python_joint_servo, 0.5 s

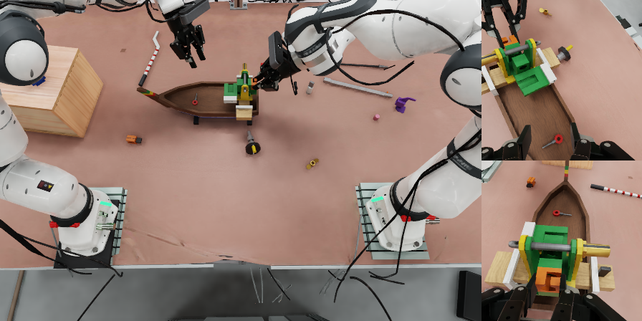R joints 44 12 -2 -129 82 148 -119, 412 -58 170, 1 71 -71, 100 -1 0, 29. L joints -17 20 -12 -100 -27 103 98, 446 140 249, -45 -32 -83, -83 50 25, 50. Camera -225 8 1027, 37 -1 -93, -2 -100 0
right.servo_j([0.775, 0.212, -0.038, -2.255, 1.436, 2.590, -2.071])
right.gripper.move(0.029)
left.servo_j([-0.304, 0.355, -0.202, -1.746, -0.474, 1.801, 1.707])
left.gripper.move(0.050)

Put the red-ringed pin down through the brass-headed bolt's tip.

right.gripper.move(0.000)
left.servo_j([-0.354, 0.241, -0.218, -1.931, -0.287, 1.968, 2.009])
